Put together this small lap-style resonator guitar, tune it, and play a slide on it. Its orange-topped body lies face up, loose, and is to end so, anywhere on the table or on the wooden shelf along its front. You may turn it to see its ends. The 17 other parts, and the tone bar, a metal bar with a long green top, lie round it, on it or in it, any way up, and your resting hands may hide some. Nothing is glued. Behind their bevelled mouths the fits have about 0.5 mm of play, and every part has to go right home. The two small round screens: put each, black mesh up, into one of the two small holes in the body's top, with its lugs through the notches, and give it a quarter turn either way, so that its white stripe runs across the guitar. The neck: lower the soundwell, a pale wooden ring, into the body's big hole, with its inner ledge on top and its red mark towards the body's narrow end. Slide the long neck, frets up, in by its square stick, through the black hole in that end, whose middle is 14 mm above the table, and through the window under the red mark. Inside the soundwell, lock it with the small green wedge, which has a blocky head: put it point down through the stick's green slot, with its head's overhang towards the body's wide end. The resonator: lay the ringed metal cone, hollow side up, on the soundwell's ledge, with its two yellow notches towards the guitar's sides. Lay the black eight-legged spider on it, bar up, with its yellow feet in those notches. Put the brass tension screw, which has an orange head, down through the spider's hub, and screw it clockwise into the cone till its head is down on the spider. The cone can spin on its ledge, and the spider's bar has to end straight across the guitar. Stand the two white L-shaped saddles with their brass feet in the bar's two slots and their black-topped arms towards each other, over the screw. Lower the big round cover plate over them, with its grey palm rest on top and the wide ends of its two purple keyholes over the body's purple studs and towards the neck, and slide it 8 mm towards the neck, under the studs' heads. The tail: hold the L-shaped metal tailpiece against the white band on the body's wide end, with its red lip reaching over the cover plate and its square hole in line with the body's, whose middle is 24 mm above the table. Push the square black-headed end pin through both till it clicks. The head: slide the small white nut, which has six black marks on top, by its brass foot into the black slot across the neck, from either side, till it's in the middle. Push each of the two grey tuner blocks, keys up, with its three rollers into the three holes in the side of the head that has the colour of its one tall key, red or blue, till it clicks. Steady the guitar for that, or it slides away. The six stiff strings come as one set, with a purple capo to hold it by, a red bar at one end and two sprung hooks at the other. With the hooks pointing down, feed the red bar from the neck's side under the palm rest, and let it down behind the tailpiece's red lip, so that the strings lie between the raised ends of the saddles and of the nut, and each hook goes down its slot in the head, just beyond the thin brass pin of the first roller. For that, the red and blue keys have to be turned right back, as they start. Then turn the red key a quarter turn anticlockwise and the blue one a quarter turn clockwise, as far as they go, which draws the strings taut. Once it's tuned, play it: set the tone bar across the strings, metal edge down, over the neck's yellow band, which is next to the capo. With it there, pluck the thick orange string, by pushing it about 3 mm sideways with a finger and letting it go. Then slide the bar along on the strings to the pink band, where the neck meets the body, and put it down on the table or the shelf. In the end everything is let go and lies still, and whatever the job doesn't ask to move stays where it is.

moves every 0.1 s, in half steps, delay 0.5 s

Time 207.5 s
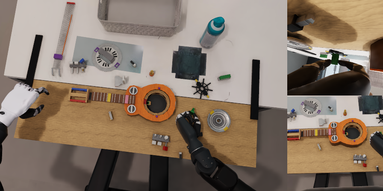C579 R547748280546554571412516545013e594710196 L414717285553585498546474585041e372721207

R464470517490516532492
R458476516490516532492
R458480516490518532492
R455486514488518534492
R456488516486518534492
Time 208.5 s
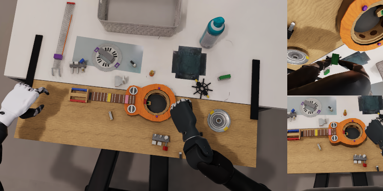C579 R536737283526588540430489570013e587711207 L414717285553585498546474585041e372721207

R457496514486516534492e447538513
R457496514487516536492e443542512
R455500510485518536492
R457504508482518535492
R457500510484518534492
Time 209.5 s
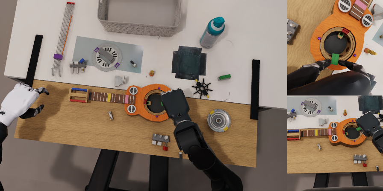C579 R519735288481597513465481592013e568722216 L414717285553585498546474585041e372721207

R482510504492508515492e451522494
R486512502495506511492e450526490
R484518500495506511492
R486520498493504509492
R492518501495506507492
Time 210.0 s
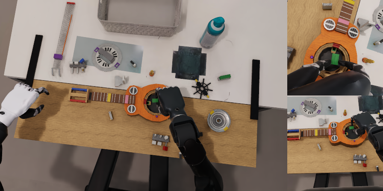C579 R511735290459591507483485597013e555728217 L414717285553585498546474585041e372721207

R494510503497506504492e465514493
R494504503e469512494
R490502499
R494502499
hold
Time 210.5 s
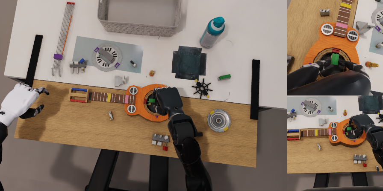C579 R509739290452588504489489599013e548732215 L414717285553585498546474585041e372721207

hold
hold
hold
hold
hold
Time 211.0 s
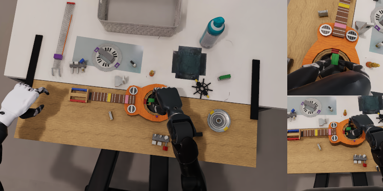C579 R508739291450587504491490599013e544733215 L414717285553585498546474585041e372721207

R498510502500500502492
R496520503498498502492
R496526503496498503492
R496524503497500504492
R496514503e479508493
R496514501e477510491
R492514499
R492516499
R498508500
R496508503
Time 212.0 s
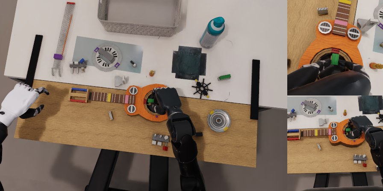C579 R508744291449586502491492599013e543734214 L414717285553585498546474585041e372721207

R496512503
R494514501
R496510501
R496504501
hold
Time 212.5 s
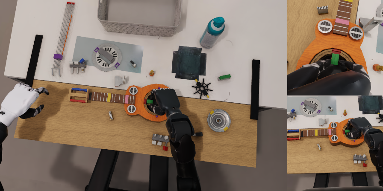C579 R507747291448586502491493599013e540736212 L414717285553585498546474585041e372721207

hold
hold
hold
hold
hold
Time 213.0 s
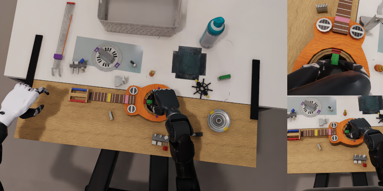C579 R507749291448585502491492599013e539737211 L414717285553585498546474585041e372721207

R496502501499498492492
R494504501500498486492
R496506499499498490492
R497508496
R497512496
R499514496e485504496
R497516496e485506494
R496518497
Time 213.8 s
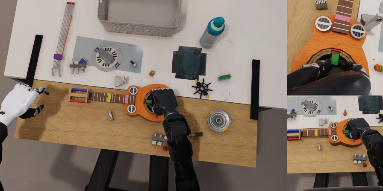C579 R506750292453588503490492599013e539736211 L414717285553585498546474585041e372721207

R497520496
R497522496
R499522494
R499522492494502501492
R501522492494502501492
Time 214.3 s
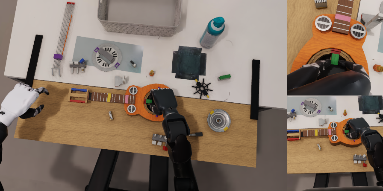C579 R506750292454589503490491599013e538737211 L414717285553585498546474585041e372721207

R501522492494500499492
R501520492492500499492
R501520492492500499492
R501520492492500499492
R501520490492500499492
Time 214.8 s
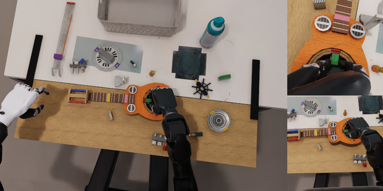C579 R506750293453588505490489599013e537737211 L414717285553585498546474585041e372721207

R499512494492498499492
R497502496490494499492
R497502496492494499492
R498500498
R497502494
R499506492
R499506492
R499508492
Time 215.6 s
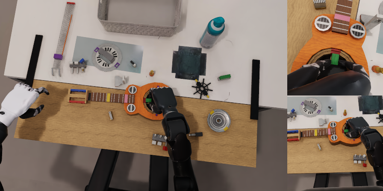C579 R506750293454589502488491599013e537736212 L414717285553585498546474585041e372721207

R499508494
R499510496
R497510496
R499512496
R499512496
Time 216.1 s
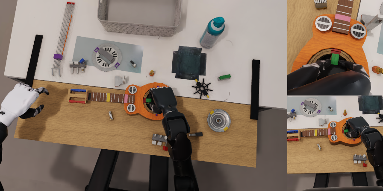C579 R506750293454589502488492599013e538736213 L414717285553585498546474585041e372721207

R499512496
R499512494
R499512494
R499512494
R499512494
R499512494
R499512494
R500502498486500500492
R502494502478500499492
R502492500482500500492
R502494500492500501492
R500498500
R500504498
R500506498
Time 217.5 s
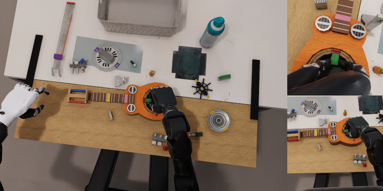C579 R506750293455589496487498599013e538735214 L414717285553585498546474585041e372721207

R500508498
R500508498
R502508498
R502506498
R502504498
hold
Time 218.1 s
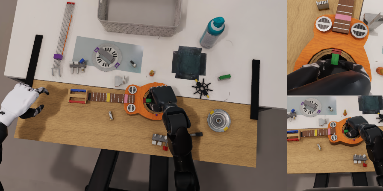C579 R506750293455589493487501599013e538733217 L414717285553585498546474585041e372721207

hold
R500504498
R498508500
R498510500
R500510500
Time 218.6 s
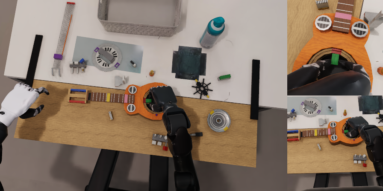C579 R506751293454589493487501599013e538733216 L414717285553585498546474585041e372721207

R500508500
R500508498
R500506498
R502508498
R502506498
R500506498
R502504498
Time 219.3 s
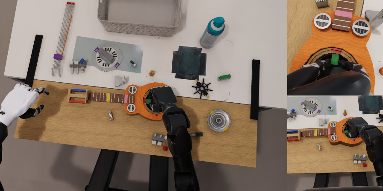C579 R506753293454588492487502599013e538734216 L414717285553585498546474585041e372721207

hold
hold
hold
hold
R500504500
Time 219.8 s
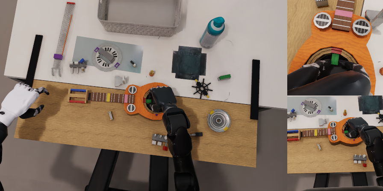C579 R506753293454588493487501599013e538734215 L414717285553585498546474585041e372721207

R500506500
R500506500
R500508498
R500508498
R500508498
R498506498
R500506498
R498506498
R498506498
R500506498
R498506498
R498502500
R498500500
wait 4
R498500500500500500515
R498500500500500500515
R498500500500500500511
hold
hold
hold
R498490502
R498482502
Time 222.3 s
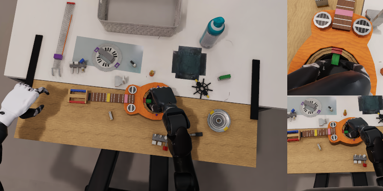C579 R506754292454588493487501599017e538734215 L414717285553585498546474585041e372721207

R500478500
R501474504
R503482504
R503490506
R504494503
R504494503
R504494503
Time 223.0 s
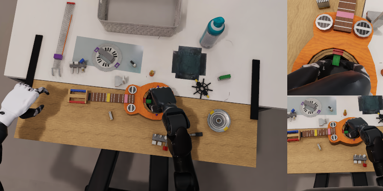C579 R505752292454588491486503599018e537734216 L414717285553585498546474585041e372721207

R503494504
R502496502
hold
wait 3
R496500501500500500485
R492498503500498500485
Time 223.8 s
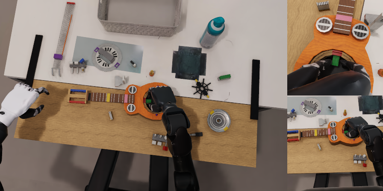C579 R505751292454588492486502599018e537733216 L414717285553585498546474585042e372721207

R492500503500498500495
R494500503500500500506
R496500501500500500505
hold
hold
R498500500502500500505
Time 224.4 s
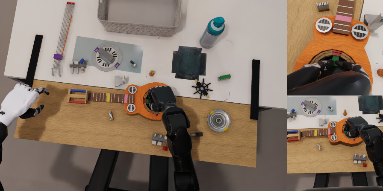C579 R505750292454588492486502599002e537733216 L414717285553585498546474585042e372721207

R498506500502498500505
R498512498
R498512498
R498512498
R498510498
R499510496
R499510496498500498500
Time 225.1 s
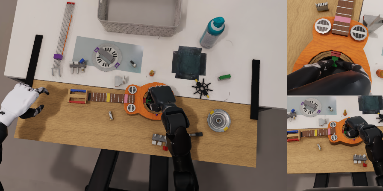C579 R504751293454588493486501599002e537733216 L414717285553585498546474585042e372721207

R499510496
R499510496
R499512496
R499514494
R501516492496498499500
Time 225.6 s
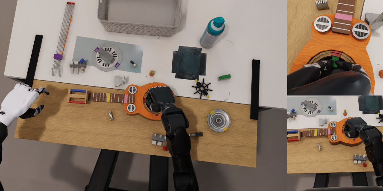C579 R504753293454588493486501599002e537734216 L414717285553585498546474585042e372721207

R501516492
R499514494
R499514494
R501514494
R501514494
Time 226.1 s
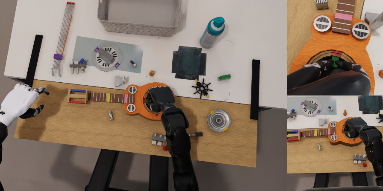C579 R504753293454588493486501599002e537734216 L414717285553585498546474585042e372721207

R501514494
R499514494
R501514492
R499506496498500500500
R498496500500498500500
R498486500
R498478498
R500448500
R500420502
R499436506
R501468508
R504496501
R504502499
R504502499
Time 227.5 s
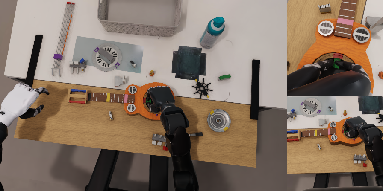C579 R504748291454588490485504599002e537732217 L414717285553585498546474585042e372721207

R504502499
R504502499
hold
hold
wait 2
R529500492502504502535
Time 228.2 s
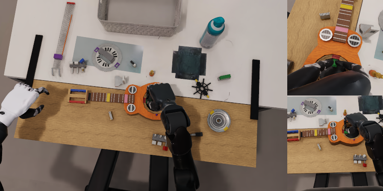C579 R503741293454589492485501599002e537730220 L414717285553585498546474585042e372721207

R558498484504506503535
R567502485502506502519
R570504483502506498505
R570502481502506498500
R578502480504508499500e569504471
R555504487e558500478
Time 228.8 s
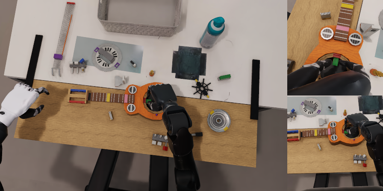C579 R506741292453588493486500599021e539730219 L414717285553585498546474585042e372721207

R563504488501506496500
R566500483502506498500
R578498482504508497500
R557502488504506497500
R555502487502506498500e553492473
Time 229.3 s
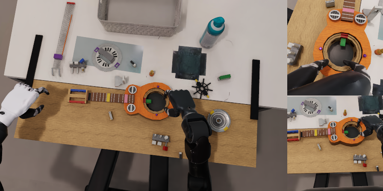C579 R522741287451587497491499600030e550733214 L414717285553585498546474585042e372721207

R560500484502506500500e562488468
R584500481503510496500
R561502488503508496500
R557502487502506498500
R562500484502506500500e548486465
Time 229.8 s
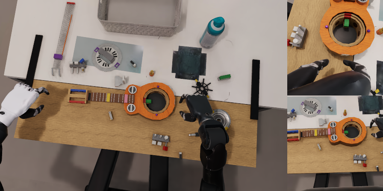C579 R535741284451587500496498600030e560733208 L414717285553585498546474585042e372721207

R578498482504508499500e559482458
R563502486501508496500
R561504486499508496500
R564502483502506498500
R576502480502508498500
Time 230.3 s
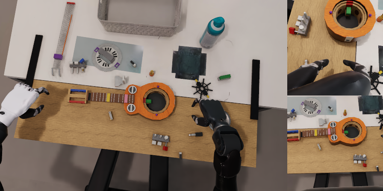C579 R548741280450587503501497600030e570731201 L414717285553585498546474585042e372721207

R557502487502508498500e538480469
R549512488502506498500e534482467
R551520485502506498500
R553524485500506498500
R543520486500506500500
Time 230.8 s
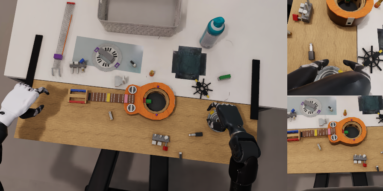C579 R563741276450587507507496600030e580728194 L414717285553585498546474585042e372721207

R529512492
R516516496
R506518499
R502518500502502500500
R500518502
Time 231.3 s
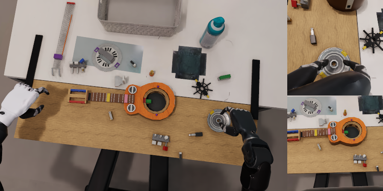C579 R575744273451587510513495599030e585726187 L414717285553585498546474585042e372721207

R498518502e501500494
R498518500e501500494
R500518498
R502510500
R498504502
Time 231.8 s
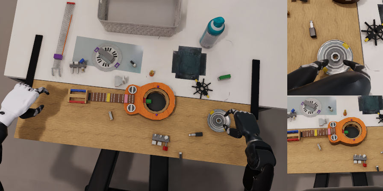C579 R579748272451586512515495599030e586726185 L414717285553585498546474585042e372721207

R496502503
R496500503
R496500503
R496500503
hold
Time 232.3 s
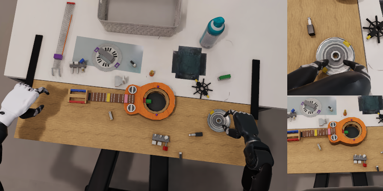C579 R579751272451586512516495599030e586727183 L414717285553585498546474585042e372721207

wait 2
R492508501
R488516502
R486520502
R488518502
R490516501
R492516499
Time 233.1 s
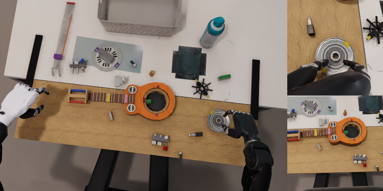C579 R579751272451586513515494599030e586727183 L414717285553585498546474585042e372721207

R492516499
R494514499
R494510501
R498506500
hold
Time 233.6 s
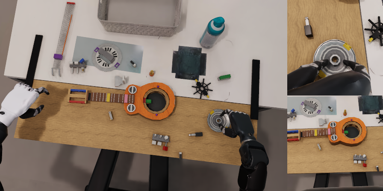C579 R577754273451586513515494599030e584728184 L414717285553585498546474585042e372721207

hold
hold
R500502500500500498467
R500502500500500498467
R498500500498500500482
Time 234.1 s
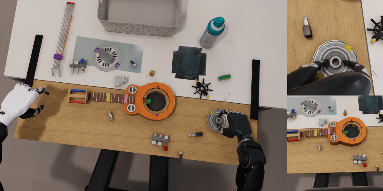C579 R576756273451586513515494599031e583729183 L414717285553585498546474585042e372721207

R498500500498500500482
R498500500500500500482
R500494498
R500486498
R500464500
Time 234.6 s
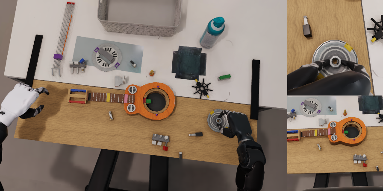C579 R576756273452587513515494599022e583729183 L414717285553585498546474585042e372721207

R502448502
R504456503
R507474505
R504492501
R504494499
R504494499
R504496501
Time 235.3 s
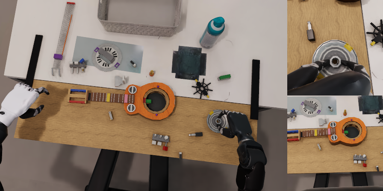C579 R575752273451587511515495599022e584728184 L414717285553585498546474585042e372721207

R502496502
hold
hold
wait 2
R482470504
R467440510500504500490
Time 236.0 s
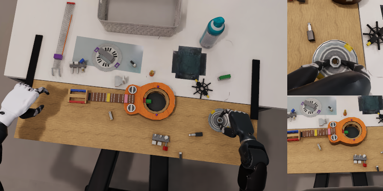C579 R575750273452587512515495599022e584727185 L414717285553585498546474585042e372721207

R445444523504504499490
R429468527506504499490
R415490525504502501490
R434496517e448528533
R436496518504500503490e440532532
R428498522504504503490
R410498524507502505490
R430498517504498503490e431528527
